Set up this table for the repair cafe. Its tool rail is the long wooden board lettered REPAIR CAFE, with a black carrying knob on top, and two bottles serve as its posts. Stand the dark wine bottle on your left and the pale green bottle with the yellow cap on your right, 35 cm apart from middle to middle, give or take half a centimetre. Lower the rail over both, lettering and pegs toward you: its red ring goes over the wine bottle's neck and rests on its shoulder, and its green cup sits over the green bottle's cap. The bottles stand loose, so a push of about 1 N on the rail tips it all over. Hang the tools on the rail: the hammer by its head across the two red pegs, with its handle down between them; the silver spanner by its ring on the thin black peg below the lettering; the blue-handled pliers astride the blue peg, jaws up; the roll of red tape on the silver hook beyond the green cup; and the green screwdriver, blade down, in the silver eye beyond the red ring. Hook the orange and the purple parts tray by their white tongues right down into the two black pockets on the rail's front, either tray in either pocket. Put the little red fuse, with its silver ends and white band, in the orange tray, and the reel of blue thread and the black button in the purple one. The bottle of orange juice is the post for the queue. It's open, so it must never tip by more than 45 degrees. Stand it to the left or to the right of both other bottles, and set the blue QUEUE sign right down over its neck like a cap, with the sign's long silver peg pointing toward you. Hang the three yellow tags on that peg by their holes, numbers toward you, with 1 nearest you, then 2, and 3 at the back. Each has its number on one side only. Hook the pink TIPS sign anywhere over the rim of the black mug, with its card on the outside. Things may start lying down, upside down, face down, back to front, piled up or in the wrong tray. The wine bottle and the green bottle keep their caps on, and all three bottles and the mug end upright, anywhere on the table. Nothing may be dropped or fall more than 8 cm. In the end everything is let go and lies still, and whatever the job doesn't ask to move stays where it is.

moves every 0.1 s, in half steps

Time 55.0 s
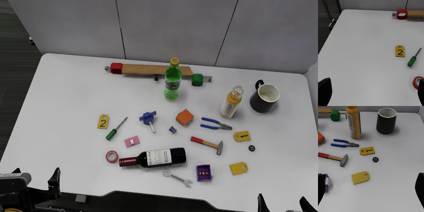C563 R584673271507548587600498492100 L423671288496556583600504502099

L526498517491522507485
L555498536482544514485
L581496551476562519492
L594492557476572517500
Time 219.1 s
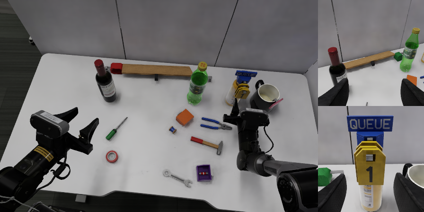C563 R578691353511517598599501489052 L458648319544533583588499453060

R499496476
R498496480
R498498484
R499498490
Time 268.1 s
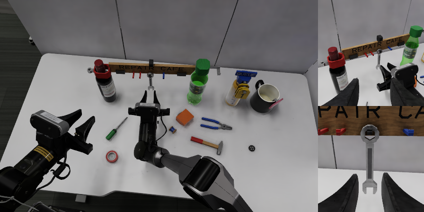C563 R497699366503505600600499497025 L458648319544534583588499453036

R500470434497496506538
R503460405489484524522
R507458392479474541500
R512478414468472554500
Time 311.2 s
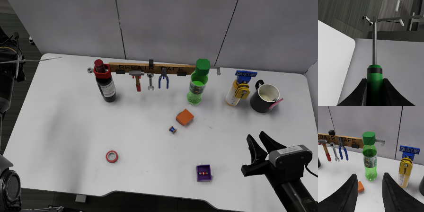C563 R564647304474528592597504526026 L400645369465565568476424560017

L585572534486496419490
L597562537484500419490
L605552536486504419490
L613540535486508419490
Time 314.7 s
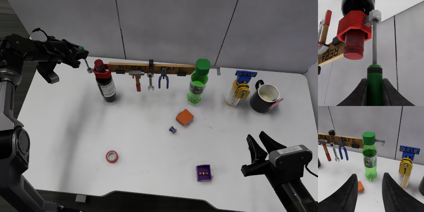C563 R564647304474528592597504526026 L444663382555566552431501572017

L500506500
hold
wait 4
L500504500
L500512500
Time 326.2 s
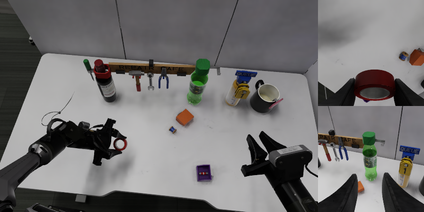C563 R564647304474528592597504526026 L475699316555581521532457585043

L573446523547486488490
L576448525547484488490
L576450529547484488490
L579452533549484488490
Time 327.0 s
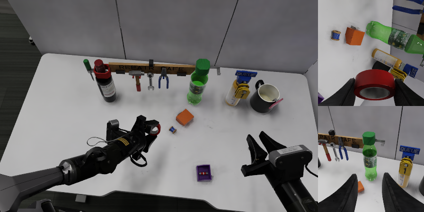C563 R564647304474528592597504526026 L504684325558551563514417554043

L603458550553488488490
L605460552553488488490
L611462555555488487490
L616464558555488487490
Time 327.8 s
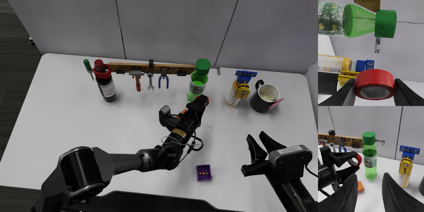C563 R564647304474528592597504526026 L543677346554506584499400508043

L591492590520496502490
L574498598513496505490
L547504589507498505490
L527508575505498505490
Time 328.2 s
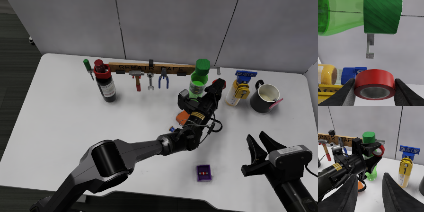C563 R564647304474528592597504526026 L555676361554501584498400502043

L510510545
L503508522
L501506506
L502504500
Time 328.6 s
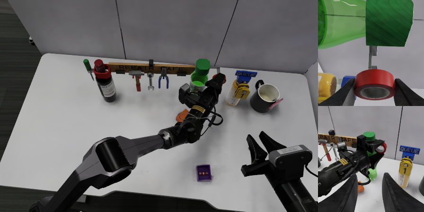C563 R564647304474528592597504526026 L556677366554501584499400503043

hold
hold
hold
hold
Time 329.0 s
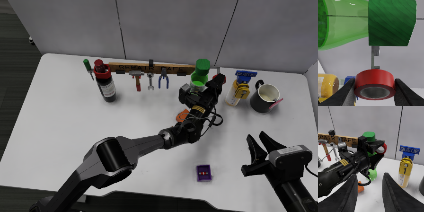C563 R564647304474528592597504526026 L556678366554502584500400502043

hold
L500496500
hold
hold
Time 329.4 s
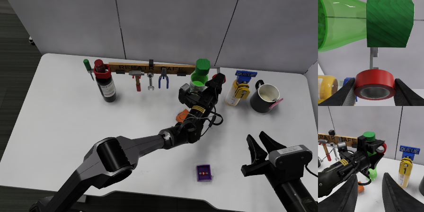C563 R564647304474528592597504526026 L556678366553501585500400501043

hold
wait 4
L499500510
L498500518
L499500526
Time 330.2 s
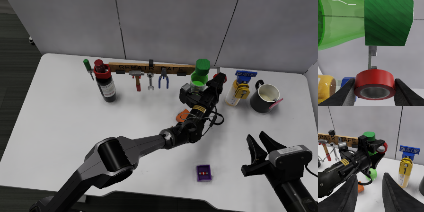C563 R564647304474528592597504526026 L557677366553500585499400500043

L498504532
L498506534
L496506535
L498506532500500502490
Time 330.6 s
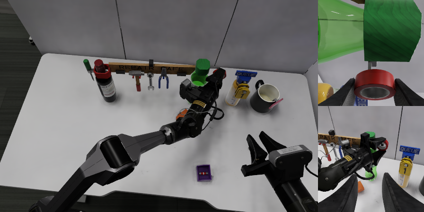C563 R564647304474528592597504526026 L557677371553500585499400500043

L498504532
L499504522
L498504514
L497510508
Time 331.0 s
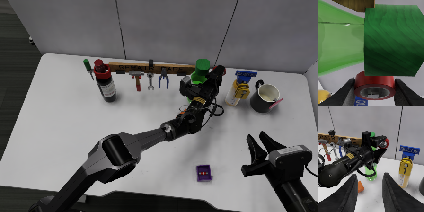C563 R564647304474528592597504526026 L557678374552499585498400500043

L497516506
L499520506
L498522504
L497514504
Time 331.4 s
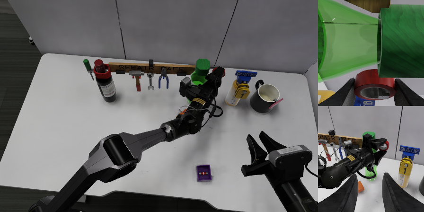C563 R564647304474528592597504526026 L557680374553500585500400501043

L497506504
L495502505500500500516
L495500505500500500516
L495502505500500500511
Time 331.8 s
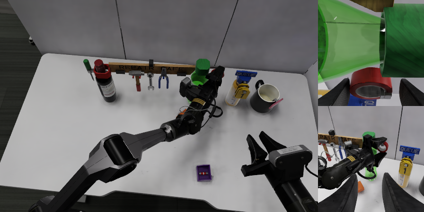C563 R564647304474528592597504526026 L557681374553500585500400501057

L495502505
L494502503
L496502502
hold
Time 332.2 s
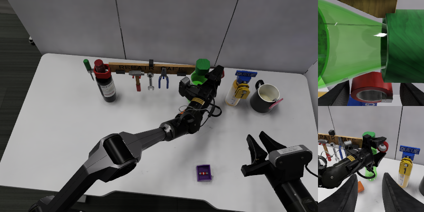C563 R564647304474528592597504526026 L557681375553500585500400501058

L497500494
L497500488
L494496487
L494488485
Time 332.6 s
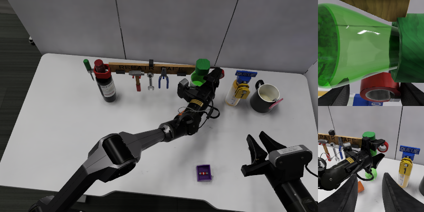C563 R564647304474528592597504526026 L555683374553502585501400502058

L496484482
L498484480
L499486478
L499488478
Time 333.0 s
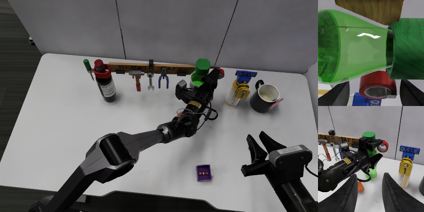C563 R564647304474528592597504526026 L554683373552502585501400502058

L497488472
L494488468
L497488472
L499488474
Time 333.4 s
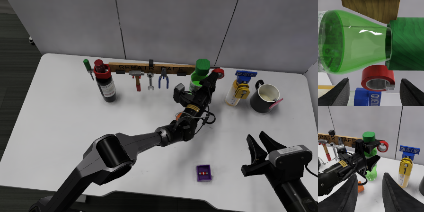C563 R564647304474528592597504526026 L552683369552502585501400502058

L497488476
L497488476
L497486476
L497486476
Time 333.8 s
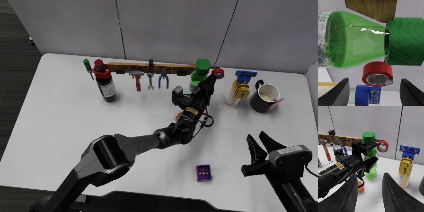C563 R564647304474528592597504526026 L550683367552502585501400502058

L499486478
L502488484
L505488487
L505488489
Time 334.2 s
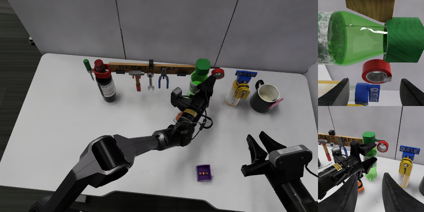C563 R564647304474528592597504526026 L550683366552502585501400501058

L505488489
L507488491
L505490493
L503494496
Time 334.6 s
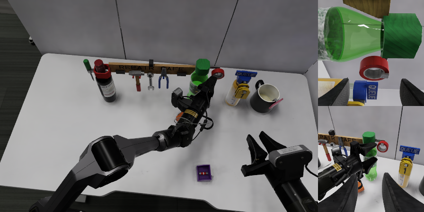C563 R564647304474528592597504526026 L550682365553501585500400501058

L502496498
hold
hold
hold
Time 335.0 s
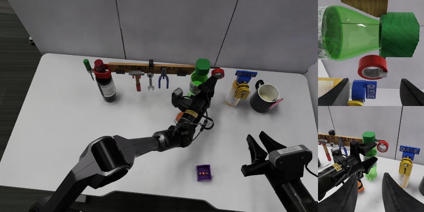C563 R564647304474528592597504526026 L550681364553500585500400501058

L479502478506510519512
L460502454515518540512
L445518446521526558506
L440532451527530569500
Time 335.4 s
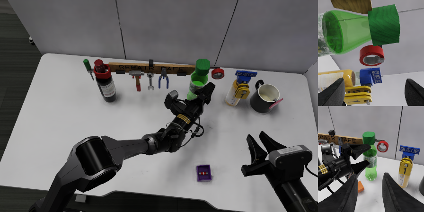C563 R564647304474528592597504526026 L545681356562505578520402491069

L437552459527532573500
L435564464527532575500
L438572467527532575500
L440574469526532577500
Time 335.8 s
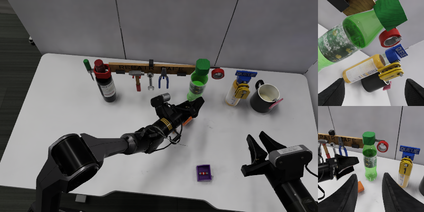C563 R564647304474528592597504526026 L534689349571521567552420470069

L442578473526532577500
L443580477526532577500
L443584481527532575500
L446586484527532575500
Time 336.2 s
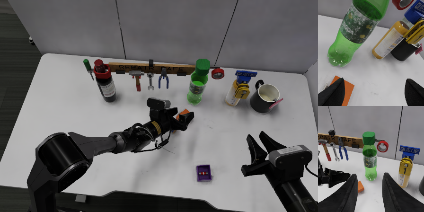C563 R564647304474528592597504526026 L526700345571541557570452447069

L455588493525532576500
L462588499526532577500
L479584511522528568500
L497578523519524558500
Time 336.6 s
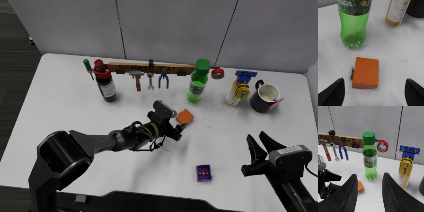C563 R564647304474528592597504526026 L521712344562559552569490428069

L500554520508512535500
L499534510502504518500
L498520502497498506500
L498516502497498504500
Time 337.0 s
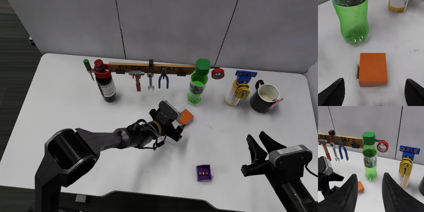C563 R564647304474528592597504526026 L522715346558563552566500425069

L498516502497498504500
L498516500494498503500
L498514500
L498508500
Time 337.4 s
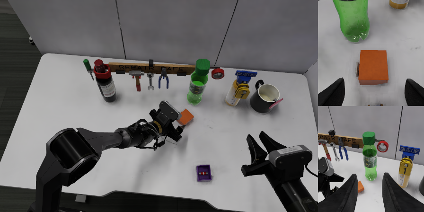C563 R564647304474528592597504526026 L521717346557564551566500425069

hold
hold
hold
L514514512
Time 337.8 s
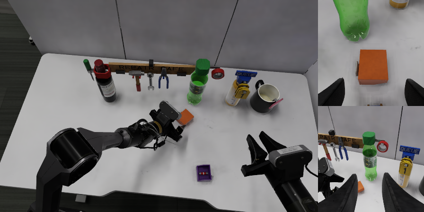C563 R564647304474528592597504526026 L522718346557565551567499426069

L527528525
L532538532
L532540532
L525530525
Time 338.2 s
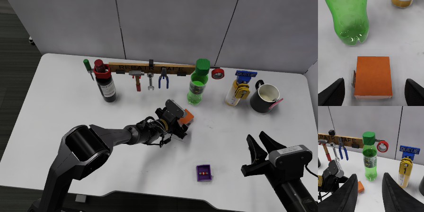C563 R564647304474528592597504526026 L527724350557565550567499425069

L517520520
L512514515
L510510513
L507508511
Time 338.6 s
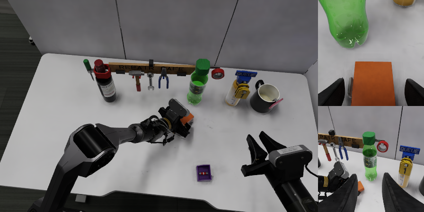C563 R564647304474528592597504526026 L530727353557565550567499425069

L507510511
L505506507
L500502504
hold
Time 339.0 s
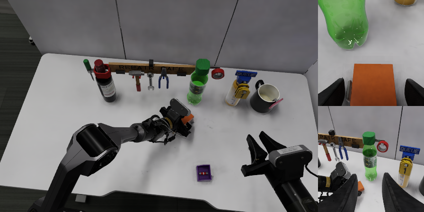C563 R564647304474528592597504526026 L531728353557565550567499425069

hold
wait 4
L498500502502500500465
L498500502502500500465
L498500502502500500479
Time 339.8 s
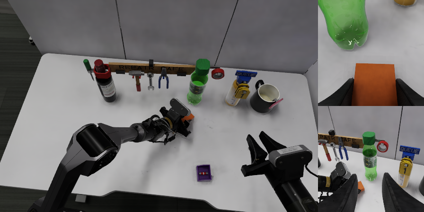C563 R564647304474528592597504526026 L531728354557565550566500425046

L498500500500500500489
L498500500500498500489
L498500500500498500489
L498478500
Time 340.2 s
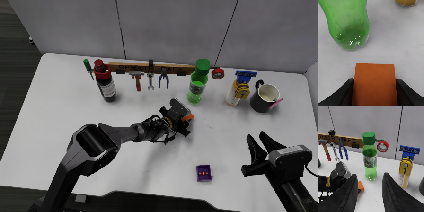C563 R564647304474528592597504526026 L530728354557565551567500426046

L500458498
L500438498
L500424498
L502444498
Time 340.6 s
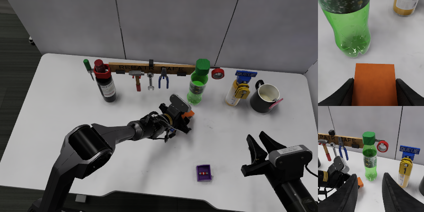C563 R564647304474528592597504526026 L530721354556565551567500426046

L502466498
L504482500
L504488500
L506486499
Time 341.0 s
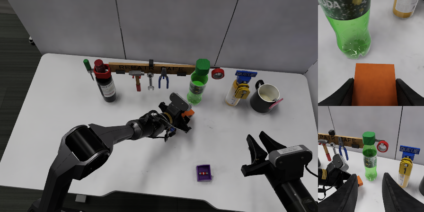C563 R564647304474528592597504526026 L530719354556566551567500426046

L506486499
L506486499
L506490499
L504494500
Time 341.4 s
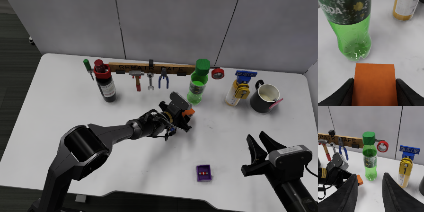C563 R564647304474528592597504526026 L530717354556565551567500426046

L504498498
hold
hold
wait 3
R515496490501504490500 L500482496499500494490
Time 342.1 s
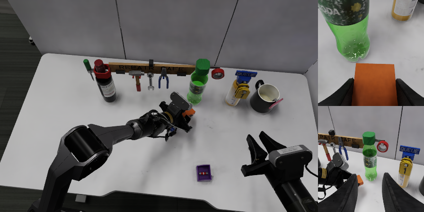C563 R564647304474528592597504526026 L530717354557565551567499426046

R530492480504506481500 L497464492497502488490
R538506497509510471540 L495442476493502477490
R541516519514510462540 L491434463490504469490
R527532539519504455540 L488434449487504461490
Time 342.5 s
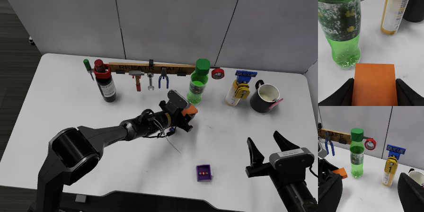C563 R569649305483528594597488521067 L531706349565558548565489425046

R514538549521498453525 L489436441487504457490
R492544547521488457512 L488442433487506455490
R475548543521480459500 L490446431486506453490
R455554532518472464500 L489448429484506452490
